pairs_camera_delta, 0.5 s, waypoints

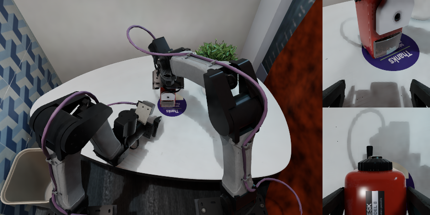R 26 -93 822, 1 14 99, 100 -1 -1, 64. L -38 30 806, 47 -44 77, 87 39 -31, 69. Camera 718, -1 -59 -81

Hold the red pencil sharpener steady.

R: position x=-3 y=-2 z=-14 rotation rx=+3.9 ry=+10.3 rz=+12.0 grip=-18 | L: grip=-1
